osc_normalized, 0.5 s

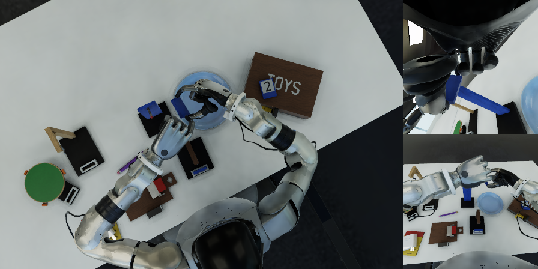R 333 -45 219, -9 96 -26, -99 -11 -4, 52, tips -10 -59 139, -11 -125 136, 5 -76 88, 19 -80 86, 30 -85 75. L 298 -17 254, 54 -38 -75, 12 -85 51, 26, tips -2 77 135, -4 117 134, 7 79 84, 22 81 85, 36 82 77. Camera 183 -22 1339, 6 -3 -100, -40 -92 0

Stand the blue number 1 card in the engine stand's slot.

[0.000, 0.000, 0.000, 0.000, 0.000, 0.000, 0.83, 0.000, 0.000, 0.000, 0.000, 0.000, 0.000, 0.000, 0.000, 0.000, 0.000, 0.000, 0.000, 0.000, 0.000, 0.000, -0.012, -0.003, -0.011, 0.015, -0.004, -0.010, 0.28, 0.000, 0.000, 0.000, 0.000, 0.000, 0.000, 0.000, 0.000, 0.000, 0.000, 0.000, 0.000, 0.000, 0.000, 0.000]
